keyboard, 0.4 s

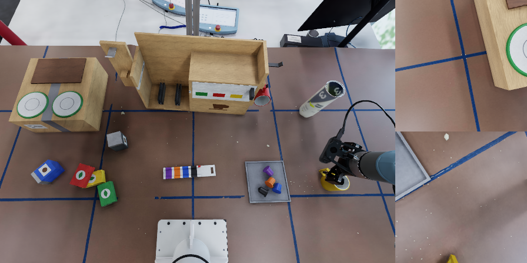R 506 676 128, 18 96 21, 48 -28 83, 88. L -830 555 257, -2 100 8, 99 3 -17, 88. Camera 811, 2 94 34, 100 -2 0

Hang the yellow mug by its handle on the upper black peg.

R> d22 f1 s21 k7 q1
